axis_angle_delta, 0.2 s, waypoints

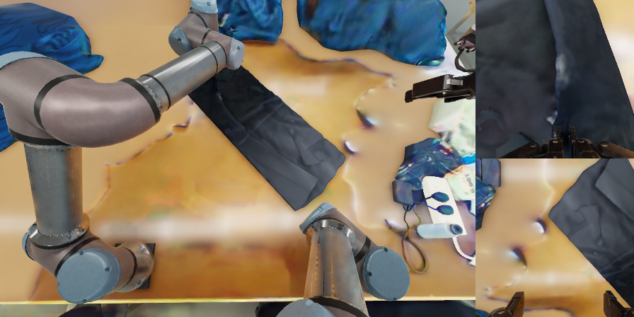R 374 -430 408, 45 1 -89, 2 100 2, 88. L 746 104 101, 6 3 -100, -34 94 0, 9. Camera 77 1 759, 39 -1 -92, -1 -100 0

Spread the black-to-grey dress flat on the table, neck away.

left position: 2.6 -2.0 2.2; rotation: 0.08 -0.26 -0.96 11.8; gripper: 0.0
